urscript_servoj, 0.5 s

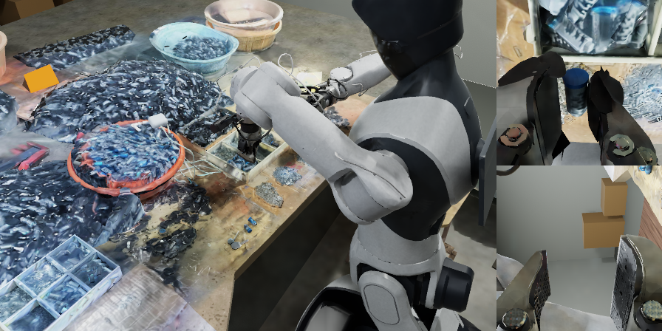R joints 33 -18 -53 -106 83 -27 49, 365 -142 152, 14 99 -9, -1 -8 -100, 35. L joints -41 -83 43 -83 -73 41 -50, 430 48 89, 0 0 -100, -3 -100 0, 11. Camera -132 896 928, 42 -63 -65, -83 -56 1
servoj([0.5695, -0.3191, -0.9305, -1.8544, 1.4544, -0.4641, 0.8508]) # right
rq_move(180) # right
servoj([-0.7219, -1.4537, 0.7557, -1.4430, -1.2745, 0.7115, -0.8777]) # left
rq_move(231) # left

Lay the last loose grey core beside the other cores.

rq_move(178) # right
servoj([-0.8200, -1.2519, 0.8176, -1.7853, -1.2667, 0.6770, -0.7241]) # left
rq_move(255) # left
